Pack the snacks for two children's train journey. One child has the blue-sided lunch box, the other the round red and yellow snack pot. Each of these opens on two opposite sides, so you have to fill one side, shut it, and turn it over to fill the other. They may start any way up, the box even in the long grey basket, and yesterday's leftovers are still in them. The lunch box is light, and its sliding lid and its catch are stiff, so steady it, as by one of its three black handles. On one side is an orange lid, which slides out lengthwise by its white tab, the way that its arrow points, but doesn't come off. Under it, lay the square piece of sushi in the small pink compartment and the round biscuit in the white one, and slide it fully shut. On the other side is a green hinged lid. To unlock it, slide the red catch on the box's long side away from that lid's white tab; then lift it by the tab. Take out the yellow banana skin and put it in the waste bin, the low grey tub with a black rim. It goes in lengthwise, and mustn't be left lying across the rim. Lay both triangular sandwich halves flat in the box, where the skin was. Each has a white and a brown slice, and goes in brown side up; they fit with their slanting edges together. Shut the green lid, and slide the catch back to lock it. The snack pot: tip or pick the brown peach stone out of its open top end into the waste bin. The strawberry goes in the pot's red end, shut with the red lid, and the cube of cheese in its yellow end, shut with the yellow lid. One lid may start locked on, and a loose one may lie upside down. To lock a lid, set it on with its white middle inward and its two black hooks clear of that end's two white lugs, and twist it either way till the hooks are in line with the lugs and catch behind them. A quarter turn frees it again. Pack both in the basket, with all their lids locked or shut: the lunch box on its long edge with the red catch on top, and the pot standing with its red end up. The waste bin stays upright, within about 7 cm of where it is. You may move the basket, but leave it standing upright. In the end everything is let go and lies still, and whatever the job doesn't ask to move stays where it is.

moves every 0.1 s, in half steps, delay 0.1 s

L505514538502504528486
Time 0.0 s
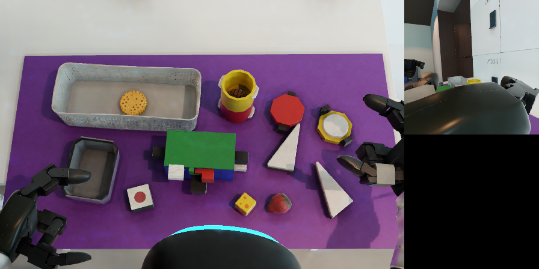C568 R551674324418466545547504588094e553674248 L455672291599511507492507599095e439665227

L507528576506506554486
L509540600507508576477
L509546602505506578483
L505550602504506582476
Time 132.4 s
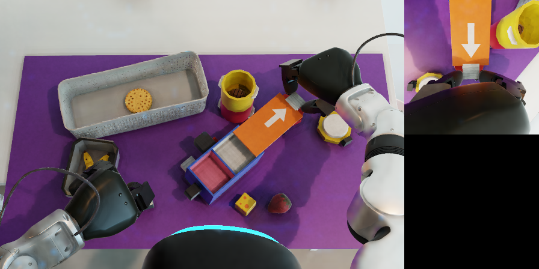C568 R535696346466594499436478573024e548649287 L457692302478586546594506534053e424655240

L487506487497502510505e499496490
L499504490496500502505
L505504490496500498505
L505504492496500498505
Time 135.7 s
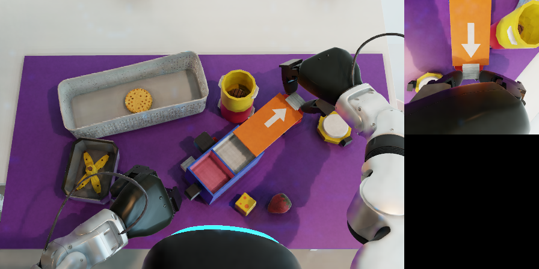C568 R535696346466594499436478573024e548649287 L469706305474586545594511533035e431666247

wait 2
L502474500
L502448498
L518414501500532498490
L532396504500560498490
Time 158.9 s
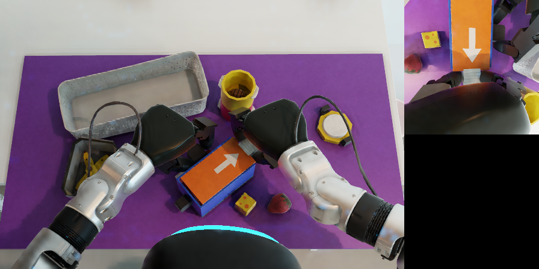C568 R513696325467594500438478576026e562654274 L492700323541591501566470569028e440669269

L502502502
R500500500500500500521 L502478502
R500498500500500500521 L502454502
R502498502502502500517 L490416495514502505490
R504500504500502498511 L482382495532506506490
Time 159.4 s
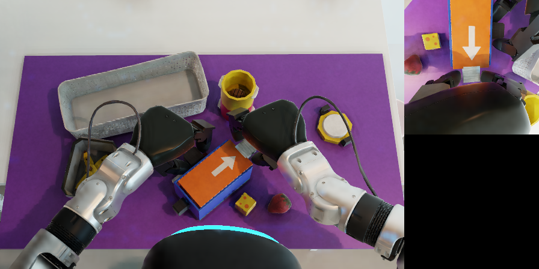C568 R513696324466594500438478575031e563654274 L490699321535593497567477570027e439668268

R515488507500502498508 L478358496545510507490
R525476510500502498507 L478354496549510507490
R529466510498502500506 L476362496551510509490
R525460508498500502505 L472370498551512509490
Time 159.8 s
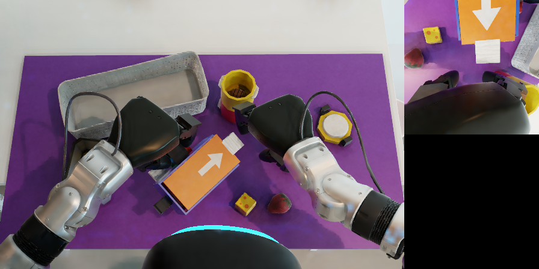C568 R516693326468595502438478575036e564653274 L483682318526596512573472563026e431663265

R514474505498500502505 L467390510555514510490
R506488502498500502505 L463410517557516512490
L456432529563518516490
L450444538567520517490
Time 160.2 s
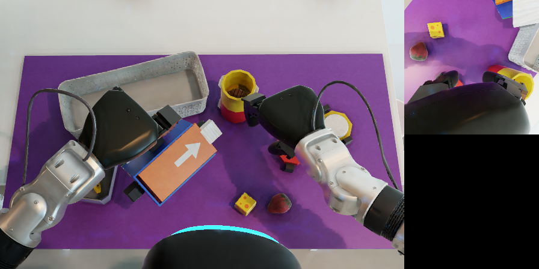C568 R518689327467594502438477575037e566650273 L475668318517593534580467550024e424655262

L443456548572520521490
L439464552572520523490
L436470555572520525490
L433472553572520527490
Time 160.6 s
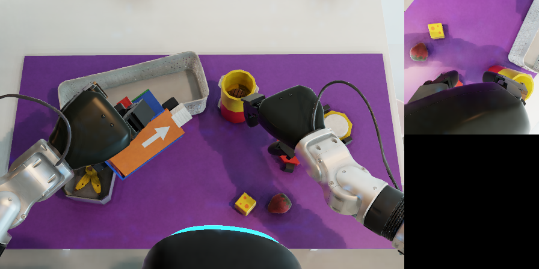C568 R518689327467594501438478575037e566650273 L464665325509578562589466529024e421650258

L437478552570518527490
L443480552568518527490
L462494557566518523490
L478508556560518524490
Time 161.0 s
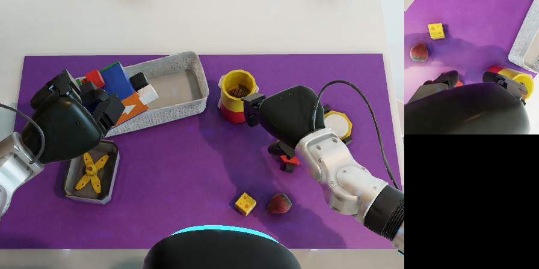C568 R518689327467594501438478576037e566650273 L452666335504548588597477508024e423653260

L512534559554516522490
L536550562548514521490
L537534540531512514490
L517510517517508509490
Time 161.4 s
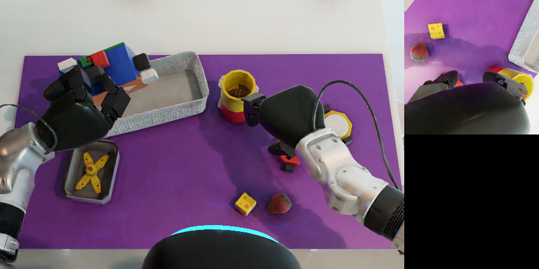C568 R518689327467594501438478576037e566650273 L454674344505528596599485499024e429659267

L508486503510506503490
L510476505510506499490
L510476505510506497490
L510474505512506497490
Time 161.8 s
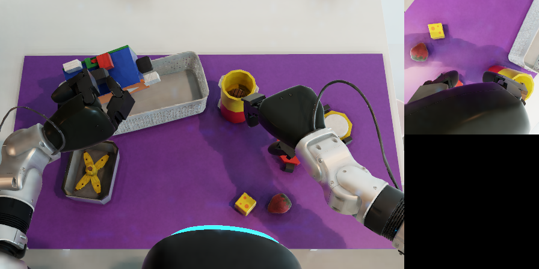C568 R518689327467594501438478576037e566650273 L455676344505527596599489498024e430660269

L508478503510506497490
L504486504506502498490
L502492502
L500494502
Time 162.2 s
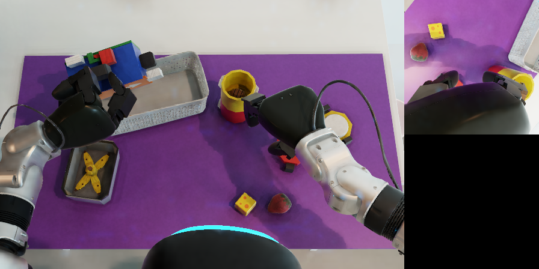C568 R518689327467594501438478576037e566650273 L456674345507523597599489495024e431660269

L500496502
hold
hold
hold
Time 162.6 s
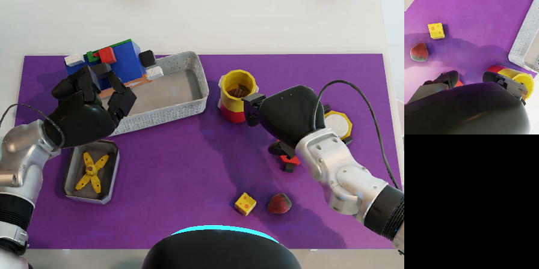C568 R518689327467594501438478576037e566650273 L456673345507523597599488495024e429658270

hold
L502470500486502503490
L504438498472502508490
L510446495461504511490
L518478495456504507490
L512536495454502507490e494464523
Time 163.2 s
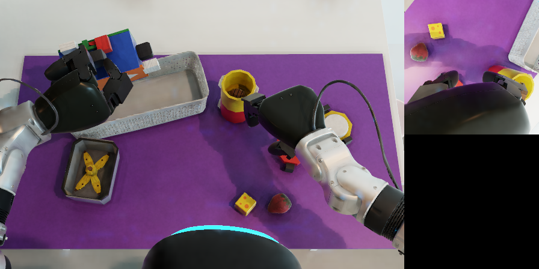C568 R518689327467594501438478576037e566650273 L457664345507539592600492496024e426652271

L504574496455502511490e504476524
L496570494466500508490
L494546494480498505490
L494516496492498503490
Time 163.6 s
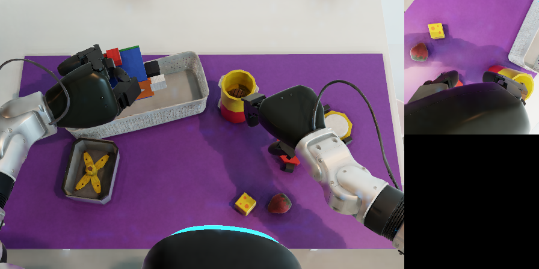C568 R518689327467594501438478576037e566650273 L458672345506556583600496495024e426649274

L494508498
L496506498
L496504500
L496504500
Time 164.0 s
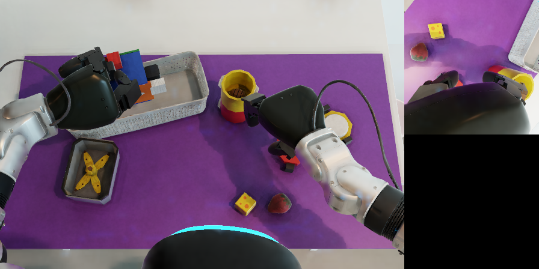C568 R518689327467594501438478576037e566650273 L458673345506556583600496496024e426649274

L496502500
hold
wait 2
L496512500502500500490
L494524498
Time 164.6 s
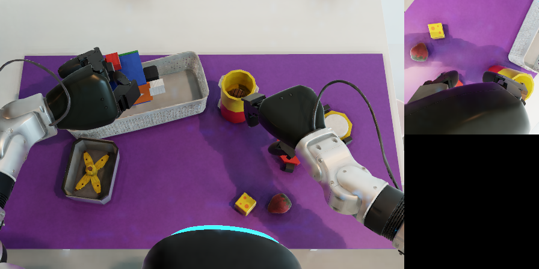C568 R518689327467594501438478576037e566650273 L458674345505557582600496496024e426649274

L496538500
L500548498
L500552500
L498552498e511512507
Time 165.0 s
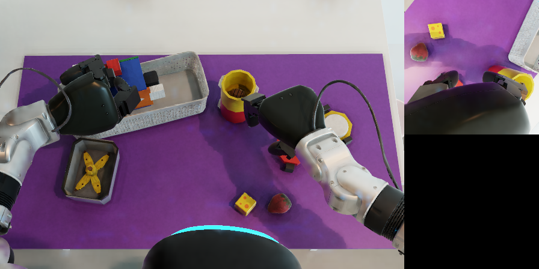C568 R518689327467594501438478576037e566650273 L457681345505557582600495497024e428652275

L500550498e511508509
L500548498
L502536500
L502524500
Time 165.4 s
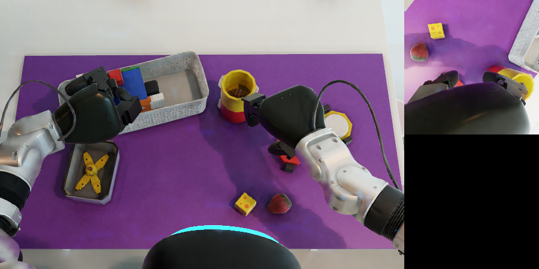C568 R518689327467594501438478576038e566650273 L457688345505557582600496497024e430653276

L502512498
L504506498
L506504498502502500522
L506504498502502500522
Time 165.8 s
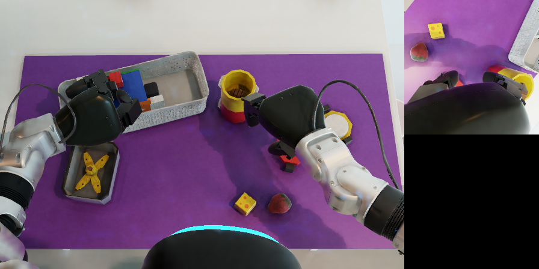C568 R518689327467594501438478576038e566650273 L456689345504556583600496497024e430654276

L506504498500502500518e498494504
L502508496498502502512e498494504
L500510496496500500509
L498506496498498500507
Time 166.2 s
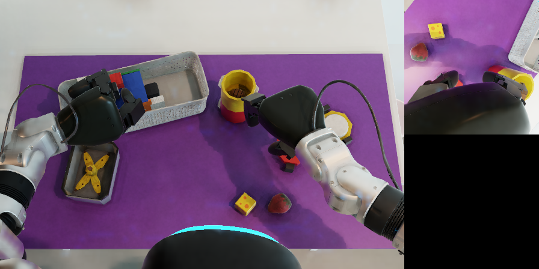C568 R518689327467594501438478576038e566650273 L457689345506555583600496496034e430654277

L500502498498498500506
L500500500500500500505
L500498502500500500505
L498500500500500500505
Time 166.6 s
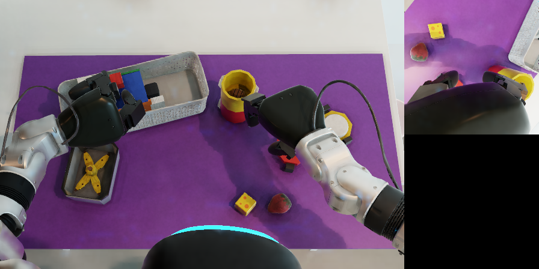C568 R518689327467594501438478576038e566650273 L457690345505556583600496497035e430654277

L500500500500500500505
L500498500500500500505
L500500500500500500505
L500498500500500500505
L502500500500500500505
L500500500500500500505
L500500500500500500505
L500500500500500500505
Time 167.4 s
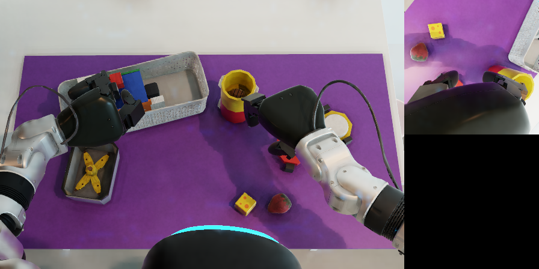C568 R518689327467594501438478576038e566650273 L457690345505556583600496497035e429653276

R501474510493518521512 L499490486500500500505
R502450522485538543512 L500480472500500500505
R500438534480552560519 L501472460500500498505
R501440538478554564516 L505466462502502498505
R501466548480554566521 L504474478504502498505
